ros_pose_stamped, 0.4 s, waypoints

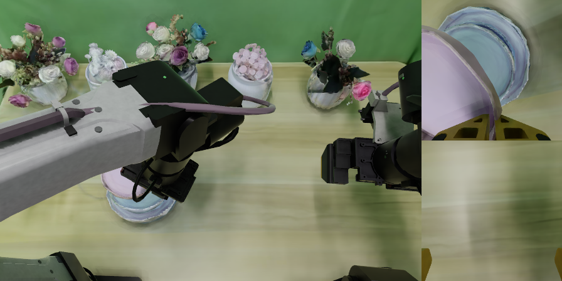R 196 -240 132, 25 -1 -97, -6 -100 -1, 93. L 175 103 120, 9 27 -96, -38 -88 -28, 2. Camera 1 2 589, 48 2 -88, 3 -100 -1
right_pose: {position: {x: 0.1959, y: -0.2396, z: 0.1320}, orientation: {x: 0.991, y: -0.029, z: 0.127, w: 0.000}}
right_gripper: {position: 0.0930}
left_pose: {position: {x: 0.1750, y: 0.1029, z: 0.1196}, orientation: {x: -0.970, y: 0.197, z: -0.019, w: 0.142}}
left_gripper: {position: 0.0024}

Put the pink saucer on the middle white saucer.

right_gripper: {position: 0.0937}
left_pose: {position: {x: 0.1731, y: 0.1032, z: 0.1107}, orientation: {x: -0.971, y: 0.195, z: -0.023, w: 0.138}}
left_gripper: {position: 0.0000}
